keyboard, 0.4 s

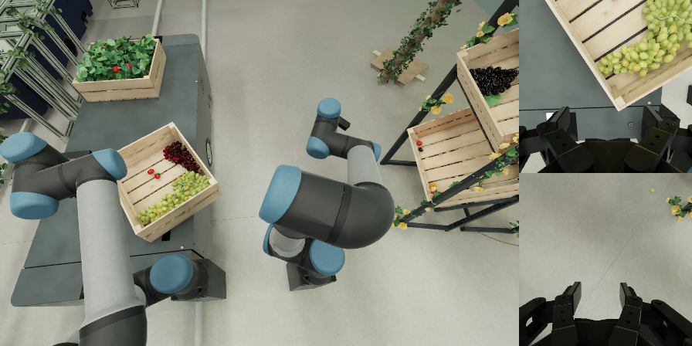R 266 863 594, 18 98 10, 65 -4 -76, 46. L -538 708 307, 2 100 0, 100 -2 8, 85. Camera 1027, -2 87 48, 100 2 0

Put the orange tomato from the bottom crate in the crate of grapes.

R> d115 f21 w7 i2 e12 l2
